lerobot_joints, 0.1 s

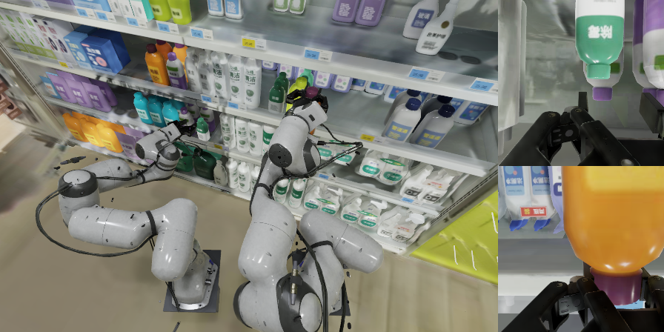R joints -34 -76 49 -165 14 179 33, 443 -187 560, 92 -38 -8, 38 92 1, 42. L joints -92 -75 110 -132 17 195 68, 673 342 177, 84 -43 -34, 45 89 0, 58. Camera -315 10 1140, 60 2 -80, 2 -100 -1
{"right_j1.pos": -33.6, "right_j2.pos": -75.5, "right_j3.pos": 48.9, "right_j4.pos": -164.5, "right_j5.pos": 13.9, "right_j6.pos": 179.3, "right_j7.pos": 32.6, "right_grip.pos": 47, "left_j1.pos": -92.1, "left_j2.pos": -75.4, "left_j3.pos": 109.9, "left_j4.pos": -132.1, "left_j5.pos": 16.9, "left_j6.pos": 194.6, "left_j7.pos": 68.1, "left_grip.pos": 65}

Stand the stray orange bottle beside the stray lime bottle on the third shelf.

{"right_j1.pos": -33.0, "right_j2.pos": -73.5, "right_j3.pos": 45.0, "right_j4.pos": -165.1, "right_j5.pos": 13.2, "right_j6.pos": 180.5, "right_j7.pos": 28.3, "right_grip.pos": 3, "left_j1.pos": -92.1, "left_j2.pos": -75.4, "left_j3.pos": 109.9, "left_j4.pos": -132.1, "left_j5.pos": 16.9, "left_j6.pos": 194.6, "left_j7.pos": 68.1, "left_grip.pos": 65}
